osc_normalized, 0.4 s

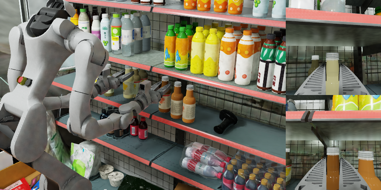R 559 -172 167, 99 3 17, 3 -100 1, 41. L 575 107 172, 98 -11 17, -11 -99 0, 41. Camera -917 -1224 822, 72 59 -37, 64 -77 0

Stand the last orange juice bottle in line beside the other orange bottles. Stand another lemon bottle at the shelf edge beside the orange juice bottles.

[-0.021, -0.039, -0.056, 0.000, 0.000, 0.000, 0.39, 0.000, 0.000, 0.000, 0.000, 0.000, 0.000, 0.38]
